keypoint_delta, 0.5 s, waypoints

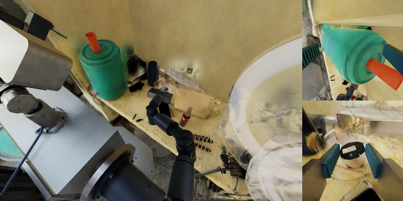R 107 807 627, 34 46 82, 92 0 -38, 39. L -495 445 649, 32 82 47, 50 -57 65, 92. Camera 1427, 0 84 54, 100 0 0

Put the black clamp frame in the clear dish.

R506523516505501498494501502 L500500500
